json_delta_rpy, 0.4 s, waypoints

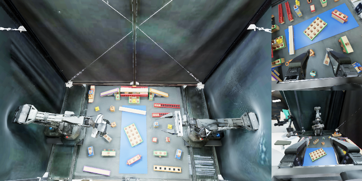R -6 -173 316, -1 100 3, 100 1 -2, 67. L -1 175 148, -3 -66 -75, -95 25 -18, 54. Camera -248 -11 1233, 45 0 -89, 1 -100 1

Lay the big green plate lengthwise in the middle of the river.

{"left": {"position": {"x": -17.0, "y": 34.6, "z": -44.2}, "rotation": {"roll": 24.4, "pitch": -1.2, "yaw": -13.6}}}
